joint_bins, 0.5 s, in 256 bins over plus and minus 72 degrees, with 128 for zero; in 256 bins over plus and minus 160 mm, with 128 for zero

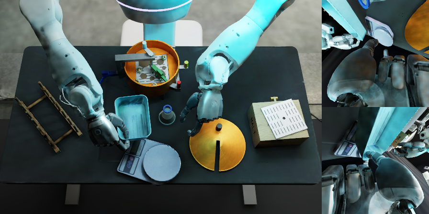R joints 80 -34 -1 63 -69 9 -10, 590 -97 114, -5 54 -84, -98 13 14, 0, tips -37 -94 191, -39 -99 193, -24 -78 97, -3 -79 92, 16 -86 82. L joints 92 -41 -26 90 -52 -29 -28, 546 104 128, 21 -55 -81, 87 48 -9, 34, tips -46 77 195, -45 120 195, -24 80 99, -4 81 93, 15 86 83. Camera 988 7 1223, -43 1 -91, 2 100 0

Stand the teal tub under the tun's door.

128 128 128 128 128 128 128 0 128 128 128 128 128 128 128 128 128 128 128 128 128 128 128 132 163 130 93 142 155 144 76 129 129 128 129 126 128 128 128 128 128 128 128 128 128 128
